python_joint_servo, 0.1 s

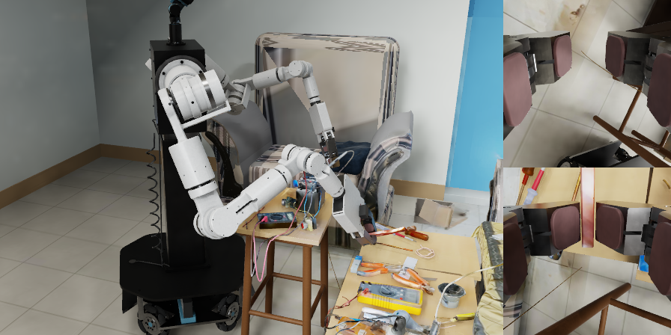R joints 109 -71 69 102 26 -71 -124, 619 -368 83, 60 29 -75, -34 -76 -56, 15. L joints -136 -81 129 -78 -46 86 -37, 682 189 141, 20 -39 -90, -11 -92 38, 40. Torso joints 16. Base. Camera -156 -1935 956, 20 92 -34, 98 -21 0
right.servo_j([1.905, -1.235, 1.196, 1.787, 0.458, -1.233, -2.165])
right.gripper.move(0.015)
left.servo_j([-2.371, -1.416, 2.251, -1.361, -0.799, 1.498, -0.645])
left.gripper.move(0.040)
torso.move(0.016)
base.move(0.000, 0.000, 0.000)

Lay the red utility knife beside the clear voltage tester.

right.servo_j([1.932, -1.245, 1.179, 1.764, 0.465, -1.234, -2.173])
right.gripper.move(0.014)
base.move(0.001, 0.001, -0.019)
